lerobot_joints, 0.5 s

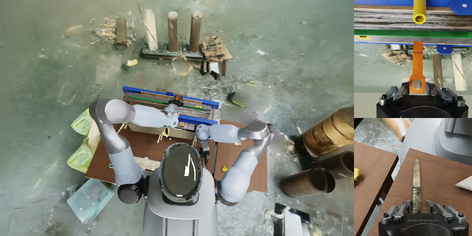R joints 19 56 -90 96 -5 41 -66, 238 -160 432, -49 -9 -87, -18 98 0, 33. L joints 102 77 -64 -117 25 26 36, 592 27 783, 85 -15 -51, 17 98 0, 31. Camera -101 0 1794, 46 3 -88, 4 -100 -2
{"right_j1.pos": 19.5, "right_j2.pos": 55.7, "right_j3.pos": -90.1, "right_j4.pos": 96.1, "right_j5.pos": -5.4, "right_j6.pos": 40.7, "right_j7.pos": -66.5, "right_grip.pos": 32, "left_j1.pos": 101.6, "left_j2.pos": 76.7, "left_j3.pos": -64.4, "left_j4.pos": -117.0, "left_j5.pos": 24.8, "left_j6.pos": 26.2, "left_j7.pos": 36.3, "left_grip.pos": 30}

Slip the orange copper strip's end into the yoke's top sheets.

{"right_j1.pos": 19.6, "right_j2.pos": 55.9, "right_j3.pos": -90.6, "right_j4.pos": 95.9, "right_j5.pos": -5.4, "right_j6.pos": 40.8, "right_j7.pos": -66.1, "right_grip.pos": 0, "left_j1.pos": 101.6, "left_j2.pos": 76.7, "left_j3.pos": -64.4, "left_j4.pos": -117.0, "left_j5.pos": 24.8, "left_j6.pos": 26.2, "left_j7.pos": 36.3, "left_grip.pos": 0}
